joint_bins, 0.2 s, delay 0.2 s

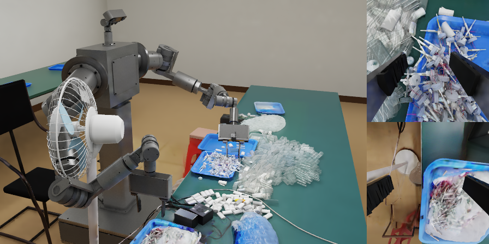R joints 126 -37 -100 -99 53 127 -63, 407 -532 83, 0 -1 -100, 100 3 0, 96. L joints 22 69 -8 -68 -76 54 15, 604 80 86, 14 -57 -81, -97 -24 0, 55. Camera 936 -1617 900, -32 88 -34, 94 34 0

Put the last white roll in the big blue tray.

128 128 128 128 128 128 128 254 131 153 121 162 119 121 151 146
